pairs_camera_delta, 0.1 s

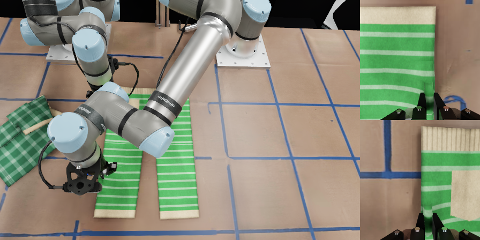R -261 -48 892, -7 50 87, 100 2 7, 12. L -255 175 767, -7 50 87, -100 -2 -7, 12. Camera 810, 7 -50 -86

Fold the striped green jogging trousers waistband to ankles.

R: position x=+0 y=+0 z=+0 rotation rx=-0.1 ry=+0.0 rz=-0.1 grip=-12 | L: position x=-1 y=+0 z=-2 rotation rx=-0.1 ry=-0.1 rz=+0.0 grip=-11
